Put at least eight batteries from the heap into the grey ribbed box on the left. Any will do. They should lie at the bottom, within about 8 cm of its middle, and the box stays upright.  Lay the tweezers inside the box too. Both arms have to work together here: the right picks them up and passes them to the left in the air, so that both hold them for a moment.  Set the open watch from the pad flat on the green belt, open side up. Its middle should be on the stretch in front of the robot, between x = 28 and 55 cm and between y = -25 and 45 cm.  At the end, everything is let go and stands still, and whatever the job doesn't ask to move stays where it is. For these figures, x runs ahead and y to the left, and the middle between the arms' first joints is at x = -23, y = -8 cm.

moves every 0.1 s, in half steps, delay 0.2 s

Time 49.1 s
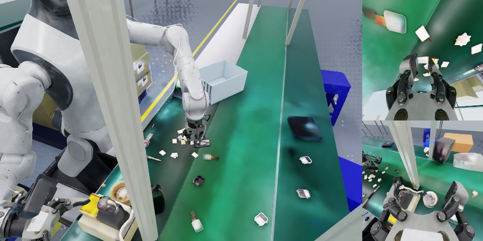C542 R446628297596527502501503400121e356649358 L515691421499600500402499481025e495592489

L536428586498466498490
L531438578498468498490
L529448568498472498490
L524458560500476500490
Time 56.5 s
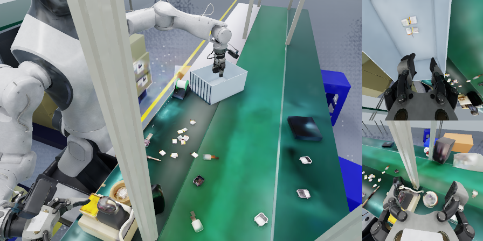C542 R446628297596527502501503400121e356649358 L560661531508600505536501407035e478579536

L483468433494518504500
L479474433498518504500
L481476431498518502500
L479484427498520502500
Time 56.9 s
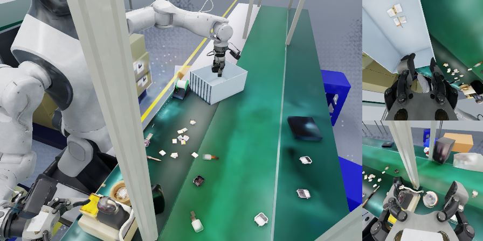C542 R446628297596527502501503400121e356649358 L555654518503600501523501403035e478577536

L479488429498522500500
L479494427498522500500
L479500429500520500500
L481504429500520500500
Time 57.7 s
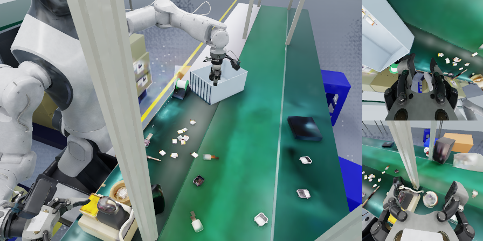C542 R446628297596527502501503400121e356649358 L546655491502600500496500400035e481576533

L477520431500518500500e518494475
L477522431498518502500e520494473
L477522433500518502500
L479522435500518500500
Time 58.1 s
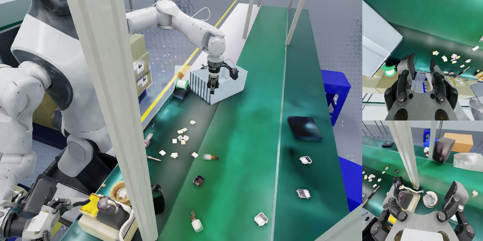C542 R446628297596527502501503400121e356649358 L542658479502600500486500401035e483576530

L473528436500518502500
L473528436500516502500
L475530436500516502500
L475530436500518502500
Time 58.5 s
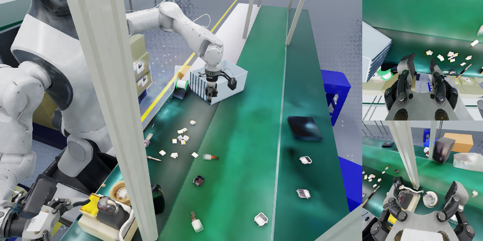C542 R446628297596527502501503400121e356649358 L538664465501600500473500404035e488578522

L477528435500518500500
L480528437500516500500
L478530437500516502500
L478532437498516502500
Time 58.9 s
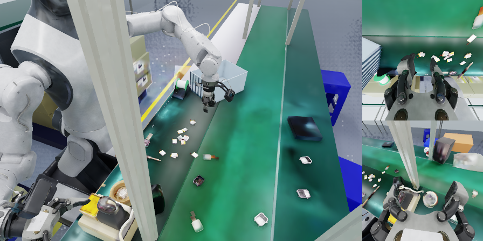C542 R446628297596527502501503400121e356649358 L534669454501600500463500407035e491580516

L480532437498516500500
L480532437500514500500
L479532435500516500500
L480532437500516500500
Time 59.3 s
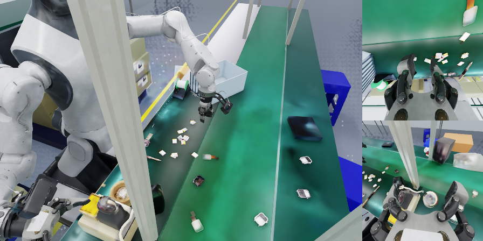C542 R446628297596527502501503400121e356649358 L529676441500600500452500412035e494584506

L480532441500514502500
L478534441500514502500e501536450
L480536441500516500500e499538450
L476536438498516502500
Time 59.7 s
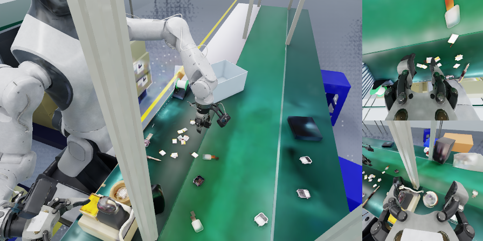C542 R446628297596527502501503400121e356649358 L525683429501600500443501418035e495588495

L478534439500514502500
L487520461500508500500
L488518469500506500500
L492520470500506500500
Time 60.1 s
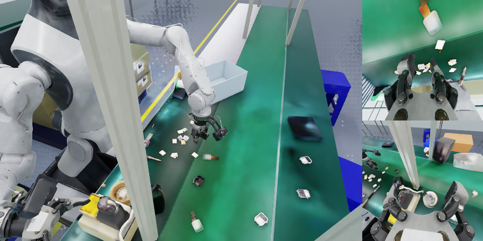C542 R446628297596527502501503400121e356649358 L521689418500600500435500424035e495594486

L486522465500508502500
L490516477500506500500
L495512482500506500500
L495510484
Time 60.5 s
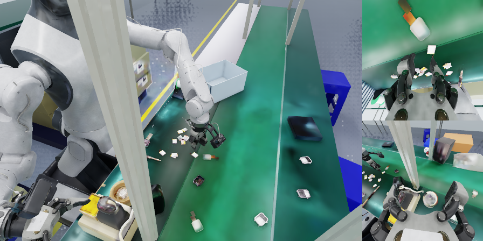C542 R446628297596527502501503400121e356649358 L519692413500600500432500427035e494596480

L495510484
L495510486500504500500
L495508486
L495508488500504500500
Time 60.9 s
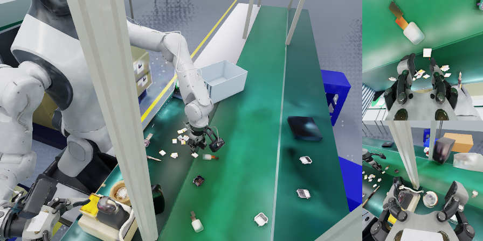C542 R446628297596527502501503400121e356649358 L518694410500600500430500429035e493597477

L495508488
L497506492
L498502494
hold
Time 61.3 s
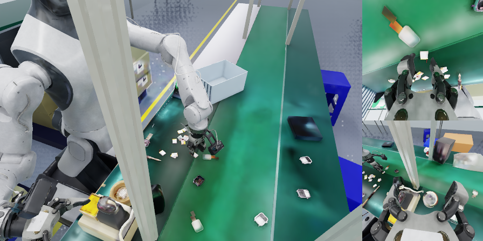C542 R446628297596527502501503400121e356649358 L518696408500600500429500430035e492598475

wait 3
L500518500
L498536500
L496528500502500502465
L498510500502500502465
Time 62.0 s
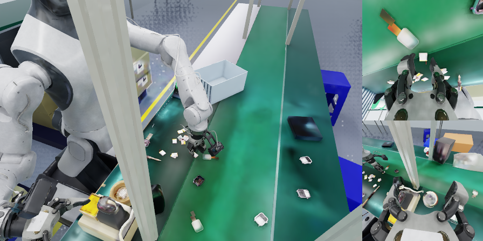C542 R446628297596527502501503400121e356649358 L518699407500600499429500430035e492600473

L500500498500500500477
L498500500500500500481
L498500500500500500481
L498500502500500500481
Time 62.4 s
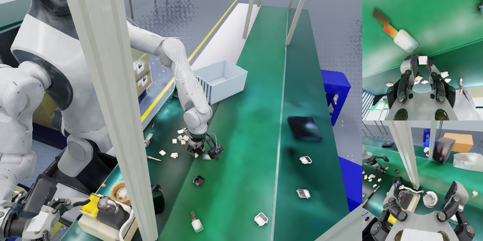C542 R446628297596527502501503400121e356649358 L518700407499600500429500430020e491601472

L501482510
L505464516
L511454515
L509456511
L504474504
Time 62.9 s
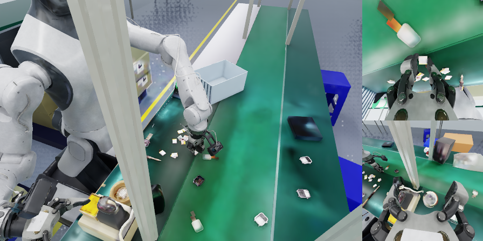C542 R446628297596527502501503400121e356649358 L518696410499600501429500430020e492599475

L502488498
L500496496
L500496496
L502496498
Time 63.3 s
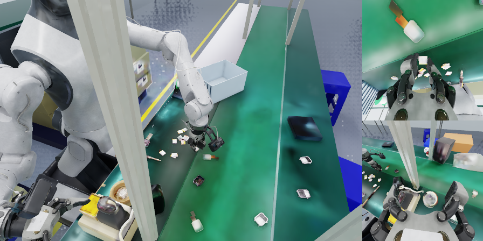C542 R446628297596527502501503400121e356649358 L518693411499600500429500430020e493596478

L502496498
L502496498
L500496498
hold
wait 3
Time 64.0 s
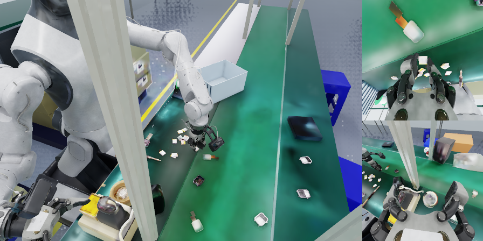C542 R446628297596527502501503400121e356649358 L518692411500600500429500430020e494595481

L510472529500492500490
L520446559500486500490
L534428582498482498490
L532426586498482500490
L530434582500484500490
L527442574500484498490
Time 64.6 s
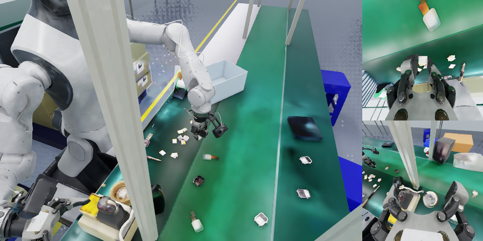C542 R446628297596527502501503400121e356649358 L523680426499600500437499422020e495589493

L523452565500486498490
L522458561500488500490
L520462557498488500490
L520464559498488498490
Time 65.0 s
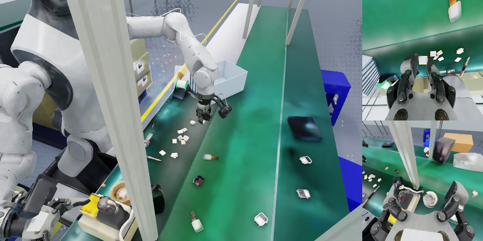C542 R446628297596527502501503400121e356649358 L527671438500600500445500417020e494583505

L520464561500488498490
L522466561500488500490
L522468561500486500490
L522470563500486500490
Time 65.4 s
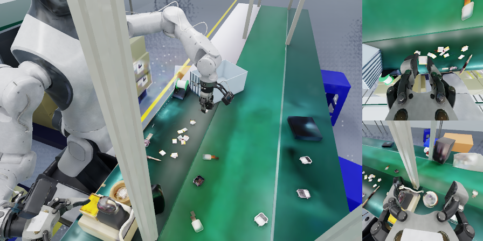C542 R446628297596527502501503400121e356649358 L532663451500600499453499412020e491579516

L520470563500488500490
L523472565500488498490
L523476567500486498490
L521478567502486500490
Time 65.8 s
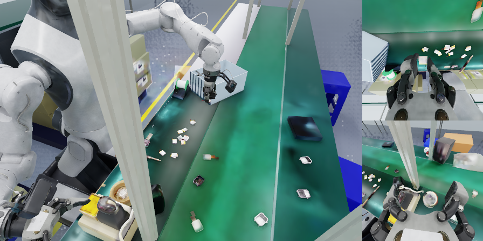C542 R446628297596527502501503400121e356649358 L536657462500600499461499408020e488576522

L523478569502486500490e482480525
L525478568500486500490e482480525
L527480570500486498490
L525484570502486500490
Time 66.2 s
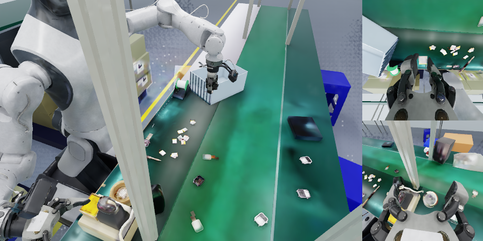C542 R446628297596527502501503400121e356649358 L540652475500600499470499405020e484574528

L523486571502486500490
L523486571500486500490
L523488573500484500490
L525488574502484500490
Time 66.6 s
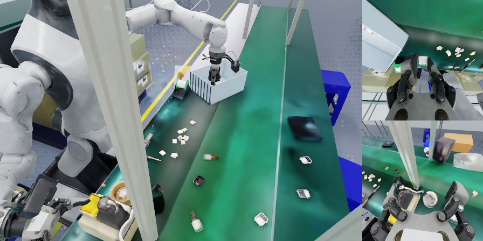C542 R446628297596527502501503400121e356649358 L545648490500600499480499402020e480572533

L525492572502486498490
L525494572500484498490
L523500575500484500490e492490507
L523504575502484500490e496490502
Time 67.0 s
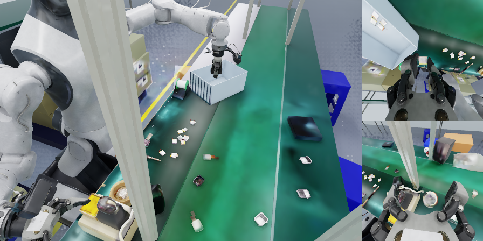C542 R446628297596527502501503400121e356649358 L549646502501600499489499401020e478572536

L523508575504484498490
L523512571502484496490
L521524571502482496490
L519532571502482498490
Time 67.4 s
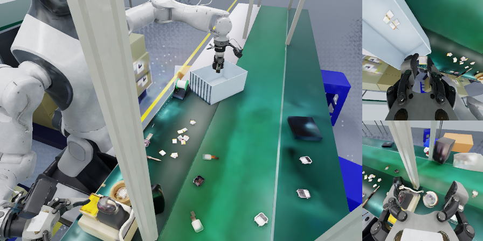C542 R446628297596527502501503400121e356649358 L554646517503600500501499400020e477572536

L517542565502484498490
L516548561502484496490
L512556553502484496490
L509562549504484496490
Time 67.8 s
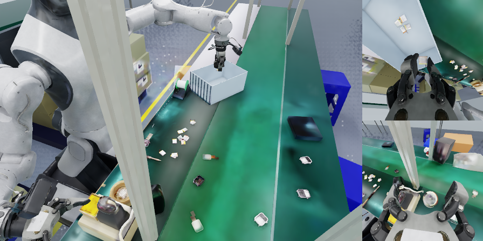C542 R446628297596527502501503400121e356649358 L559653529507600500513499401020e478575536

L509568539504486496490
L506570536504488496490
L504572528504490496490
L502574524502490496490
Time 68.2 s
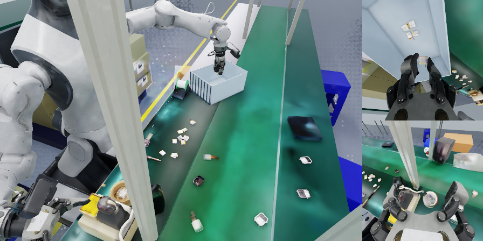C542 R446628297596527502501503400121e356649358 L561664536510599502522500403020e479578535

L501576516502490496490
L499576516504490496490
L497548508
L496542506502496498490
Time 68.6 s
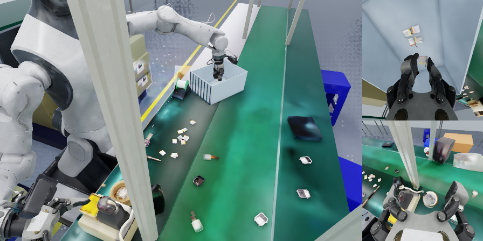C542 R446628297596527502501503400121e356649358 L563678540514599504529499404020e481584533

L502544504502496496490
L496548504502496498490
L496532502
L496526504502498498490
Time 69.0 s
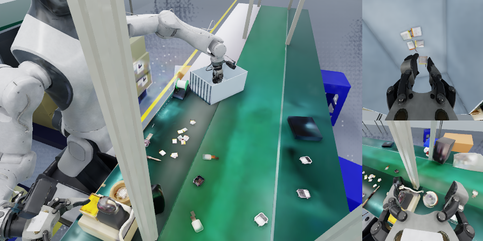C542 R446628297596527502501503400121e356649358 L563687541517598505533499406020e482589531

L500524502
L498524500
L498520500502500498490
L498518502e496514500
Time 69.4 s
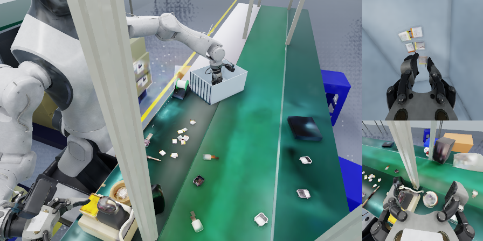C542 R446628297596527502501503400121e356649358 L562691541518598506534499406020e482592530

L496520500
L496520500500498500490
L498516500
L498508502500498500514
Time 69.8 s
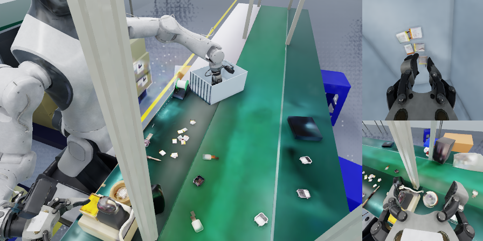C542 R446628297596527502501503400121e356649358 L562694541519598507534500406020e482593529

L500504502500500500512
L500504502500500500510
L498504502
L498504500
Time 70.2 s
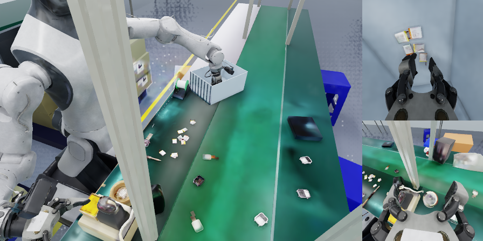C542 R446628297596527502501503400121e356649358 L563695541519598506535499406030e482594529

hold
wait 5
L500460500500504502500
L498418500498508506500
L500386494497510508500
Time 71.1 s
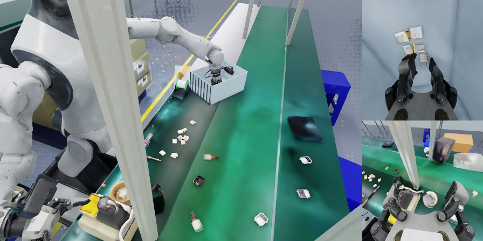C542 R446628297596527502501503400121e356649358 L562694541517598506534500406030e481592530

L495382484497512510500
L486386467497516508500
L479392455499518508500
L470412444499520508500
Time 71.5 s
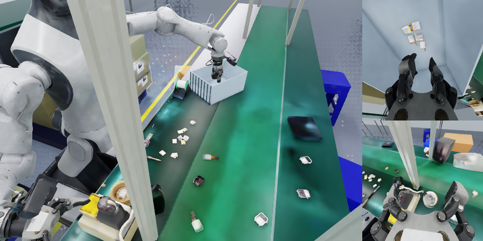C542 R446628297596527502501503400121e356649358 L559672538510599503525501403030e479583535

L468430438496520506500e474482526
L464452442498518504500e476492524
L468464442498516502500
L464476440498516504500
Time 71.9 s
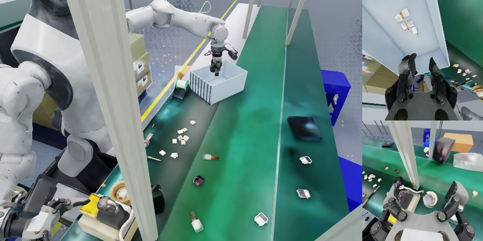C542 R446628297596527502501503400121e356649358 L553658527505600501512501401030e474577540

L464478440498516502500
L462486441498516502500
L464490438500516502500
L462496441500516502500
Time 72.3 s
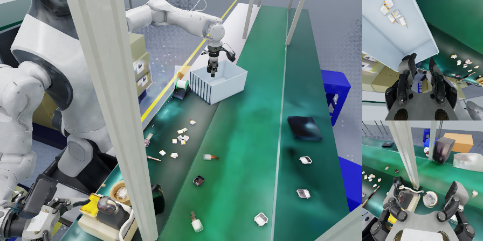C542 R446628297596527502501503400121e356649358 L546654517503600500503500400030e472576543

L462498439500516502500
L462502441500514500500
L462504441500514500500
L462506441500514500500
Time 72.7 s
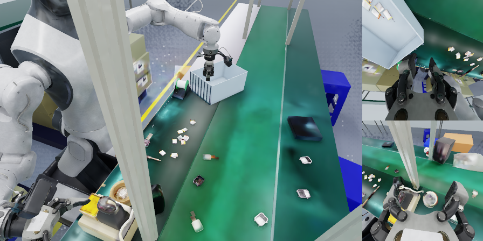C542 R446628297596527502501503400121e356649358 L537654503501600500491500400030e471576543

L462510441500514500500
L460514441500516502500
L460518441500514502500
L460520443500514502500
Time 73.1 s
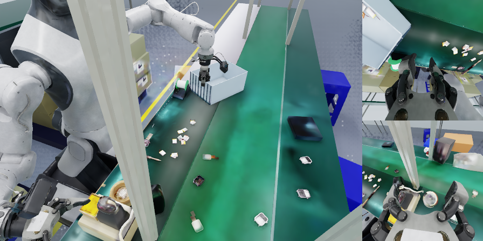C542 R446628297596527502501503400121e356649358 L530656492501600499481500402030e472576542

L458520443500514502500
L458522443500514500500
L458522443502514500500
L456522443502514502500
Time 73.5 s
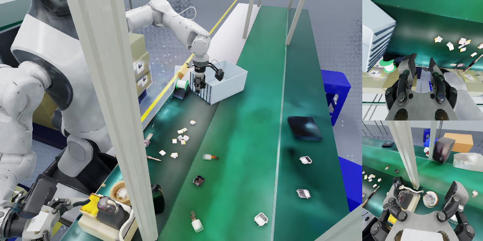C542 R446628297596527502501503400121e356649358 L523659480501600499473499404030e475577540

L458522443500514502500
L458524445500512502500
L458524445500512502500
L458522443500514502500
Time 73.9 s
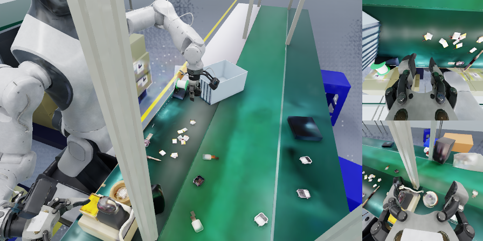C542 R446628297596527502501503400121e356649358 L515663468501600499465500406030e479578535

L458522443500514500500
L460522443500514500500
L458522443500514502500
L460522443500514500500
